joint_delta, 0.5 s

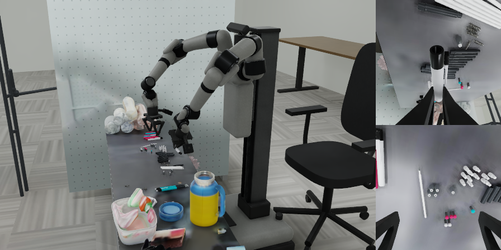R joints -69 44 -86 -86 -62 -50 -29, 385 -166 89, -1 7 -100, -21 97 7, 89. L joints -84 33 -119 -95 -121 -2 9, 337 59 85, 14 -49 -86, 98 16 7, 9. Camera 856 1708 826, -31 -89 -34, -94 33 0

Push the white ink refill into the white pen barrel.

R464492448515473502523500 L500500500500500500500494
